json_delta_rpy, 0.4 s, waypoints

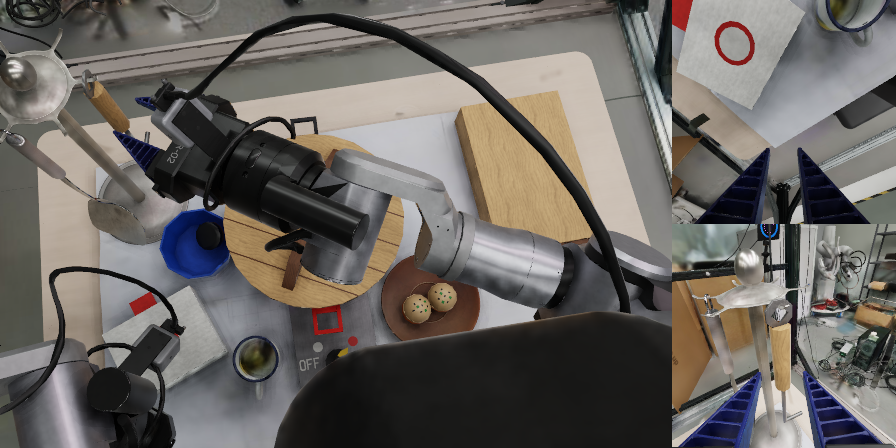R 468 205 349, 59 80 -15, 80 -60 -1, 44. L 139 274 161, -3 2 -100, -59 -81 0, 30. Camera 140 26 967, 26 -4 -96, -16 -99 0

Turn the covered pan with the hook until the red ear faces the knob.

{"right": {"position": {"x": -58.8, "y": -74.1, "z": 15.8}, "rotation": {"roll": 0.0, "pitch": 0.0, "yaw": -0.4}}, "left": {"position": {"x": 0.1, "y": 0.2, "z": -0.1}}}
